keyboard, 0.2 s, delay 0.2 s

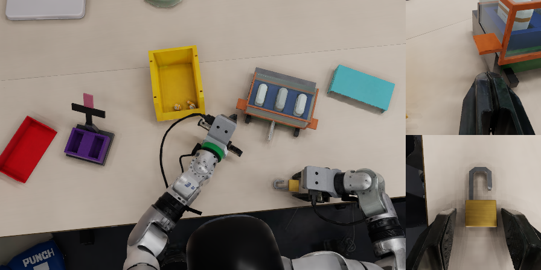R 222 916 124, -71 71 5, 8 1 100, 41. L 76 891 288, 48 32 82, 86 1 -51, 0. Camera 930, 0 96 26, 100 0 0

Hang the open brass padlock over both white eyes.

R> d1 s1
